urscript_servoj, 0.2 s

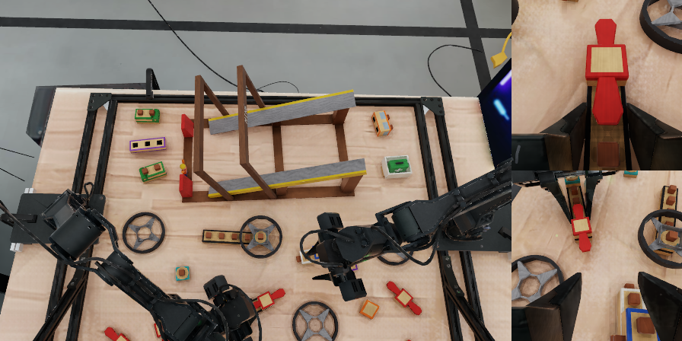R joints 20 83 42 -6 4 3, -117 -106 114, -17 66 -73, 97 26 0, 47. L joints -38 128 77 -16 -40 -56, -199 32 11, 32 -63 -71, -89 -45 0, 31. Camera -289 24 1029, 40 0 -92, 2 -100 1
servoj([0.3547, 1.4420, 0.7304, -0.1077, 0.0671, 0.0492]) # right
rq_move(105) # right
servoj([-0.6687, 2.2323, 1.3380, -0.2715, -0.6920, -0.9859]) # left
rq_move(155) # left

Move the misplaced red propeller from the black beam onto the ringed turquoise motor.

servoj([0.3529, 1.5663, 0.7735, -0.0165, 0.0231, 0.0054]) # right
rq_move(109) # right
rq_move(216) # left
